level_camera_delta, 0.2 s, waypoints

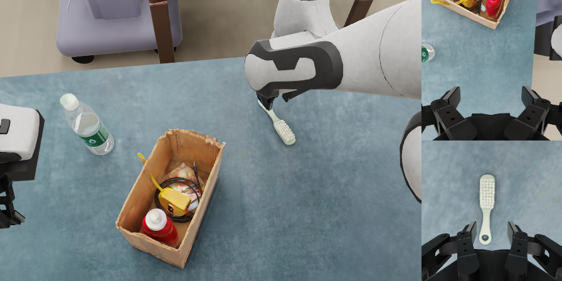R 166 757 529, 1 100 0, -88 1 -48, 45. L -302 559 211, -1 100 -3, 8 -3 -100, 85. Camera 866, 0 88 48, 100 0 0

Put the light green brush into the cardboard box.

R502519512500501501499
